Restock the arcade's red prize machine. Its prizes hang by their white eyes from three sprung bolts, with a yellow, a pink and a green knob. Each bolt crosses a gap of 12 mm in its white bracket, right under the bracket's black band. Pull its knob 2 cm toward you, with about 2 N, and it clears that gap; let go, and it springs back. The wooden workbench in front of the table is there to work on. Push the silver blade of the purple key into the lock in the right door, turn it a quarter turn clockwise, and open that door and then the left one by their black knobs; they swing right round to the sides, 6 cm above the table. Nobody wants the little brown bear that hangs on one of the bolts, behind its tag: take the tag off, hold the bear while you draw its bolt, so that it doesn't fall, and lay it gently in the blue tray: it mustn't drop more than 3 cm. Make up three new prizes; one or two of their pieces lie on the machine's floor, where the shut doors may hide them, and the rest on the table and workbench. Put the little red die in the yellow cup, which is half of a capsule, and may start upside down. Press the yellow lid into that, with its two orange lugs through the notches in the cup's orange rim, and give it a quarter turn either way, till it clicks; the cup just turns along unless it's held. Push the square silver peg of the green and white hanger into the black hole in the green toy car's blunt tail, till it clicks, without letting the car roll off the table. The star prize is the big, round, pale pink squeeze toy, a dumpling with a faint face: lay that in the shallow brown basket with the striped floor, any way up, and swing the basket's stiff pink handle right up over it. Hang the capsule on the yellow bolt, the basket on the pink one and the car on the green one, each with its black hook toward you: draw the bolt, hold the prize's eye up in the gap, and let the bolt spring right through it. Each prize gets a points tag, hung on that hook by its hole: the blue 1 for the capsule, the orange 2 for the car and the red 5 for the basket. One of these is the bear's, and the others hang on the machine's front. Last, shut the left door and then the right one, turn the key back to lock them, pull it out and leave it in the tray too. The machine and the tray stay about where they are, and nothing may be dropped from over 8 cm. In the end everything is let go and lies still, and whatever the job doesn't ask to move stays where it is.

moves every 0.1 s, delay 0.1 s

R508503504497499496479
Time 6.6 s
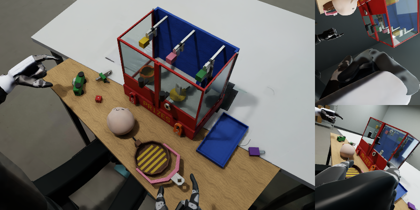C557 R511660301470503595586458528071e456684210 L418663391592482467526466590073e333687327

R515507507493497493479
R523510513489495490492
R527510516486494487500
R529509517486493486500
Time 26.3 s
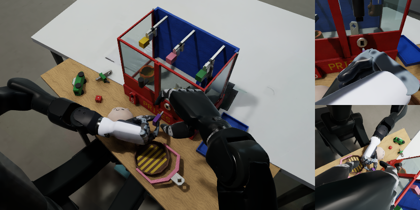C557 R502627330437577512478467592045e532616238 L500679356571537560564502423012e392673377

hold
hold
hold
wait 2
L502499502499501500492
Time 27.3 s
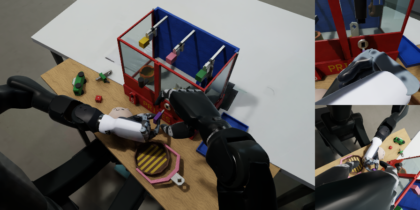C557 R503627330437577512478467592045e532617238 L501679357572538558563501422012e393671379

L503496506
L501497504
hold
hold
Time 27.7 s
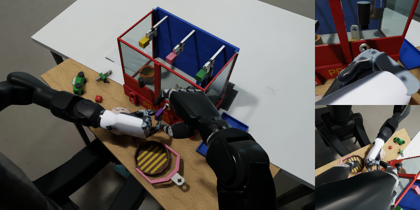C557 R503627330437577512478467592045e532617238 L502677360573538557562499421012e393669380

hold
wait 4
L502501498
L504502497
L505501500
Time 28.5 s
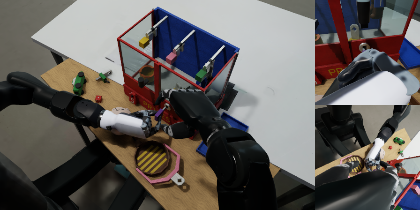C557 R503627330437577512478467592045e532617238 L502678360573539557561500421012e393669380

L506499501
L506498503
L506498505
L505498505
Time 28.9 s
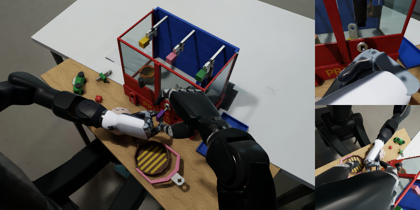C557 R503627330437577512478467592045e532617238 L503679359574539555560500420012e394669380

L503498506
L503498506
L503498506
L503498506
L503498506
L503498506
L503498506
L503498506
L503498506
L503498506
L503498506
L503498506
L501497506
L499495507
L499494507
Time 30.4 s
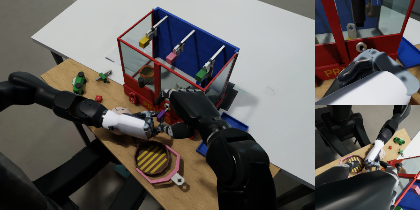C557 R503627330437577512478467592045e532617238 L504679359574539555560500420012e394669380

L498493506
L498496505
L499498502
L500499502
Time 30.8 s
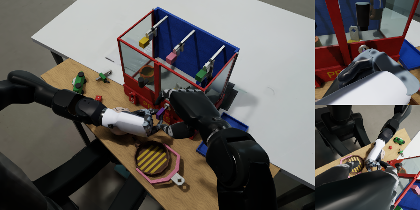C557 R503627330437577512478467592045e532617238 L503677360574538556560500420012e394668381

L500499502
L500499502
L500499502
L500499502
L500499502
L500499502
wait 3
L503500504
L506500508
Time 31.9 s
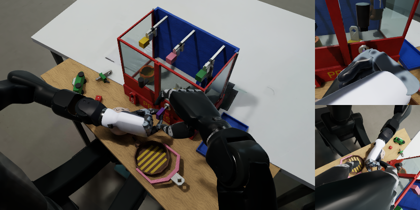C557 R503627330437577512478467592045e532617238 L503677360573539556560500420012e394668381

L508500509
L508499508
L506499502
L504499502499499501493
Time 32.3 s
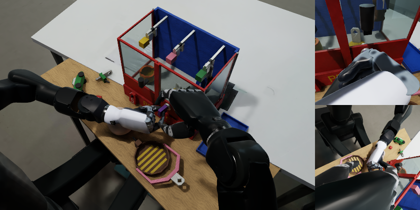C557 R503627330437577512478467592045e532617238 L505677363573539556561500421011e395667382

L504499502498498502493
L504498502498497502493
L504498501498496502493
L503498500498495501493e504506493
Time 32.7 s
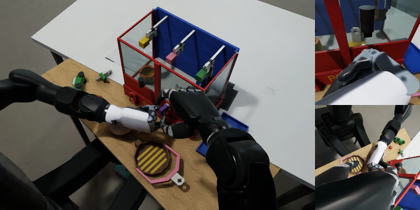C557 R503627330437577512478467592045e532617238 L505677364571542557563500422011e396667381

L503498500499495500493e504507492
L503499500500495498493
L503500500502496497493
L502500500504498497493
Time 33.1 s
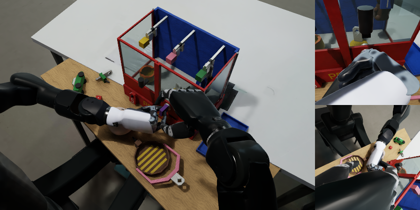C557 R503627330437577512478467592045e532617238 L506677364567542561567500426011e396669379

L502500501504499497493
L502500501504501496493
L502500501503502496493
L501500501502503499493
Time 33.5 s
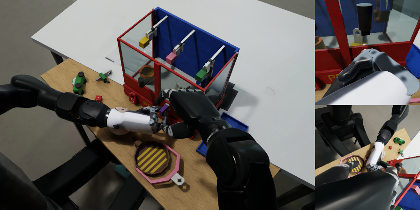C557 R503627330437577512478467592045e532617238 L506678364569536563567501426011e396670378

L501499501500504500493
L502498501499505501493
L502498501498505502493e502491507
L502498501498504502493
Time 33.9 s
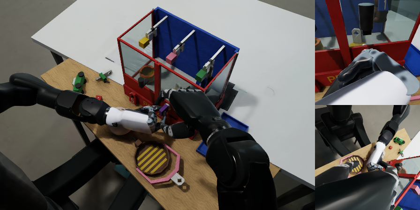C557 R503627330437577512478467592045e532617238 L506678364572537559563500422011e395669380

L503498501499504502493
L503498501498504502493
L503497501498505502493
L502497502498505502493
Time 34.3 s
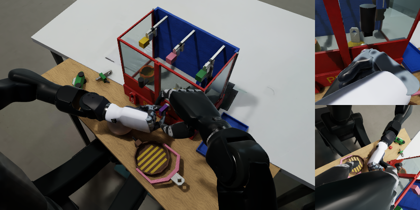C557 R503627330437577512478467592045e532617238 L505677364574541553559499419011e395667382

L502497503499504501493
L502497502501504499493
L502498501502504498493
L502498501503503497493e500505496
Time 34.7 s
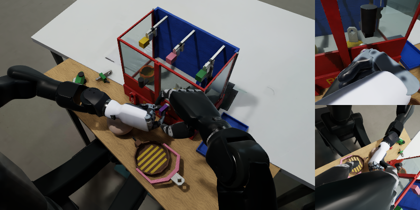C557 R503627330437577512478467592045e532617238 L505677364577543548554499416011e395665383

L502498501504502497492e500508494
L502499501503499496492
L502499501503498495492
L502499501502496496492
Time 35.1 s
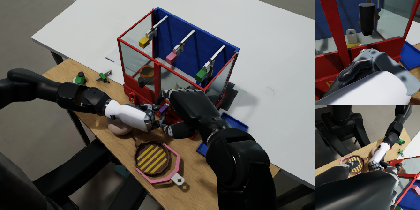C557 R503627330437577512478467592045e532617238 L505678364579538548552501414012e395667382

L502498501501495498492
L503498500499495500492
L503497501498495501492
L502497501497495501492
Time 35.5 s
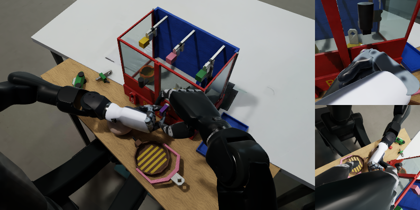C557 R503627330437577512478467592045e532617238 L506678364577536553556501417012e395669380

L502497501497495501492
L502497501498497500492
L502497501
L502498501
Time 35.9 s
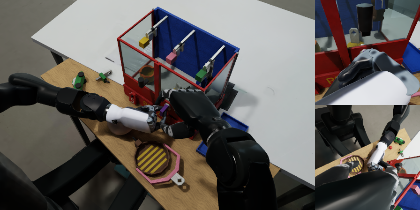C557 R503627330438577512478467592045e532617238 L506678364574539555560501420012e395669380

L502498501
L501498501
L501498502
L501498502
L501498502
L501498502
L501498502
L501498502
L501498502
L501499502
L501498502505500502492
L501498503510500504492
L501497502515502506492
L501497502518503507492
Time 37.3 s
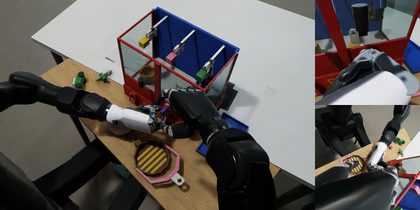C557 R503627330438577512478467592045e532617238 L506678364572538558560508420012e396668381

L501496502519503508492
L502495502519504508492e513464521
L502494502520505508492e516458522
L502493502521506509492
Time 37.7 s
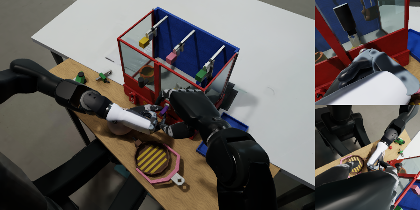C557 R503627330438577512478467592045e532617238 L506678364571532563554532422012e399659386

L502494502520506509492
L502494502519506508492
L502494502519507509492e520453512
L502494502519508509492e523448511
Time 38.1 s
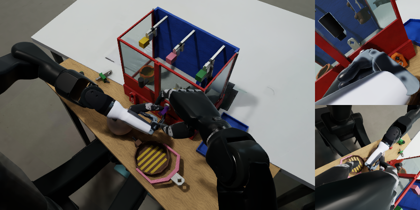C557 R503627330438577512478467592045e532617238 L506678364572527565543556429012e405647391

L503492502520509509492
L502494501518508510492
L502495501517508510492e523454499
L502495501517509510492e525450496
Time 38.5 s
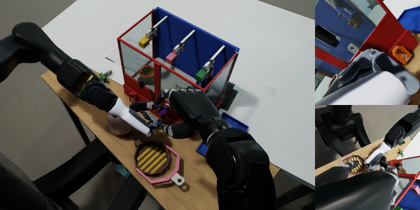C557 R503627330438577512478467592045e532617238 L506678364575523562527575440012e412631393

L503494502518509511492
L502495502518509512492
L502496501516509512492
L502497501516509512492e525455482
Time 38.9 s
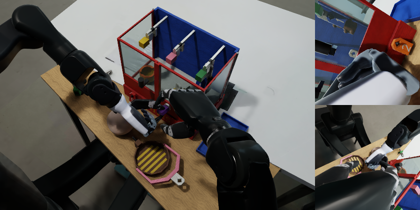C557 R503627330438577512478467592046e532617238 L506678364578522558508589455012e420616391

L502497502516509512492e527453477
L503495502517510513492
L503496502515510513492
L502497502514510513492
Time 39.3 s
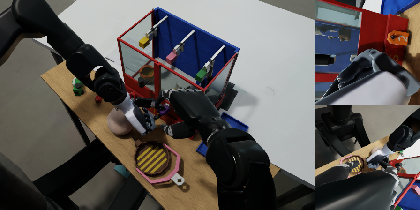C557 R503627330438577512478467592046e532617238 L506678364581526552488595472012e429602383

L501498502514510513492e524468468
L501498503513509513492e524468464
L502497502512506511492
L501498501510503509492
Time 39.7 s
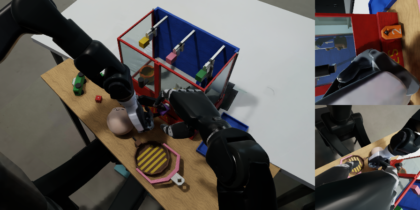C557 R503627330438577512478467592046e532617238 L506678364582533547469594487012e436592374

L500499502508502507492
L500498502507501507492e514486473
L500498502505500504492e511488478
L500497503505501502491
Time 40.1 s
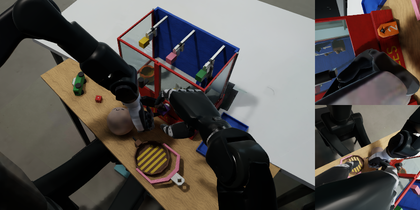C557 R503627330438577512478467592046e532617238 L506678363580537548461592494012e441589367

L499498503503501501491
L499498504
L499498504
L499498504
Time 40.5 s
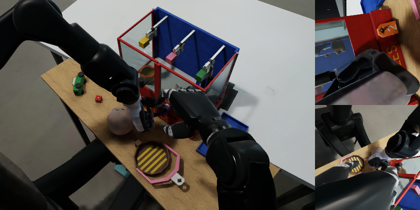C557 R503627330438577512478467592046e532617238 L506678363579537549460592496013e442588364

L499498504
L499498502
L500498501
hold
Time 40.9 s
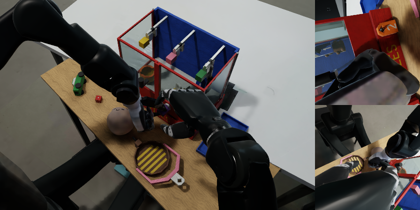C557 R503627330438577512478467592046e532617238 L506678364580536548460592497013e442588364

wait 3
L500499501500500500521
L500499501500500500521
L500499501500500500512
L501501502500499499505
L501501502
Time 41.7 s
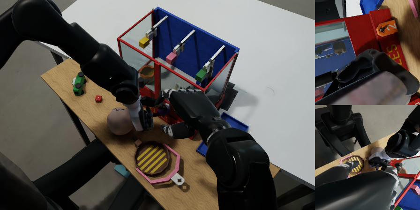C557 R503627330438577512478467592046e532617238 L506677363580537548459591498023e442587363

L501501502
L501501502
hold
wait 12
R501503503501502502490 L489496494500499500526
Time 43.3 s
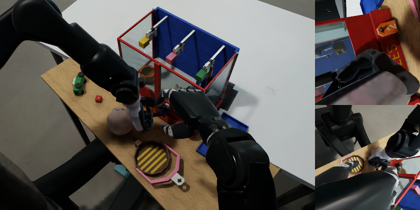C557 R503627330438577512478467592046e532617238 L506677363580537548459591498024e442586364

R501505505502504503490 L477490487500500500526
R502509507504506505500 L475488485494499500514
R502511508505507506500 L476494486489498501505e489481503
R503515509504508508500 L479502491484496501500e488491510
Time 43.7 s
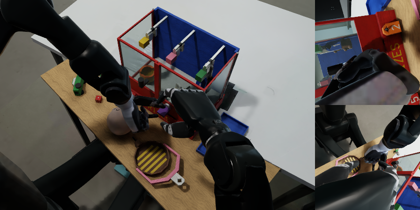C557 R503628332435573520485462591042e531620237 L502672360580535548464593494046e438581365

R503515509504508508500 L482503495483496501500
R502516509505508508500e494528496 L485505498481494501500
R501515508505508508500e493529496 L485506498480493501500
R500516508505509509500 L483510497479493501500
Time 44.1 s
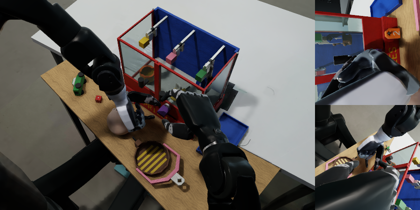C557 R505632336431565533499454589042e530628235 L499669359579541545469591471046e432579371

R501516508505509508500 L484509498479494501500
R501516507505508508500 L484510498478494501500
R501515507505508508500 L485509498478493500500
R501515507505509508500 L485509498479494500500
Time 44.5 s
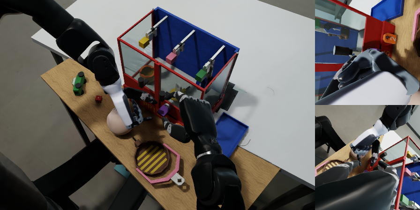C557 R506636340430554547515447584042e527637234 L497668359577550540476581446046e425584381

R500515507505509508500 L485509497479494501500
R500515507505508508500 L485509497479494500500
R500514507505508508500 L486508497479495499500e473534526
R500513507505509508500 L485509497478495500500e471538525
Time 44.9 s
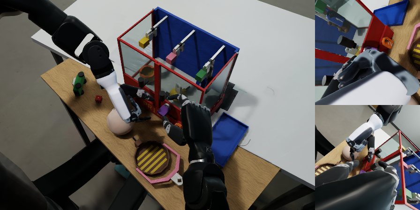C557 R507640343432543559530443576042e523646234 L495666360577555533485565425046e417591390

R499513507505509508500 L485510499478494500500
R499513507505508508500 L485510498478494500500
R499513507505508508500 L486508496478494499500
R499513507505509508500 L486507496479495499500e471543515
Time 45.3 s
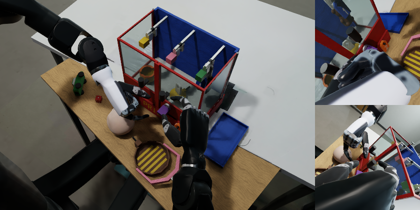C557 R508644346436531570545441567042e518656235 L493665361576560525495543410046e408602397

R499512506505509508500 L486508497479496499500e470548513
R498512506505509508500 L486509499477494499500
R498512507505509508500 L485511499478494499500
R497511507505509508500 L487508496479496498500
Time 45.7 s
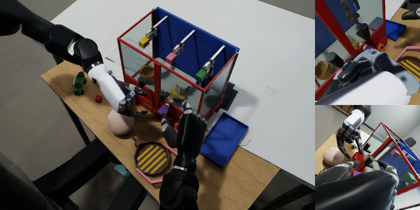C557 R509648348444520580559441556042e512665237 L491663363578561516506518402046e399615401

R498511507505509508500 L488506496478496498500e476545501
R498510507505509509500 L489506497478496498500e474549498
R497510508505510509500 L488508498478495498500
R497510509505510508500e481517514 L487510498478495498500
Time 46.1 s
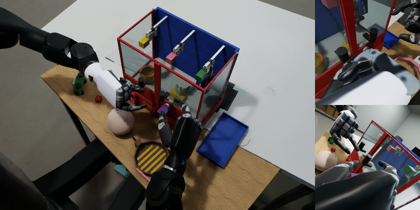C557 R509651351454508588571444543042e504673241 L490661365580559506514492401046e391628402

R496509510504509508500e482515515 L488506497478496497500e480542492
R494508513502506505500 L490504497479496497500e480544489
R492505514502504504500 L490506497478496497500
R492503516501501502500 L490507497478496496500
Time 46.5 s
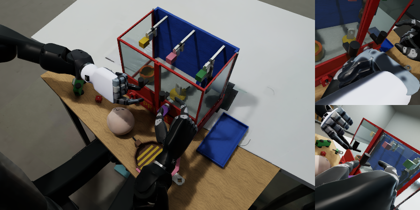C557 R508654354464500593580448531042e498678246 L487660368583556498521466408046e384641400

R492501518 L491505497479496496500
R493500517 L492504497479496496500e485542481
R494498515 L492502495479496495500e485545477
R495499513 L491504495477496495500
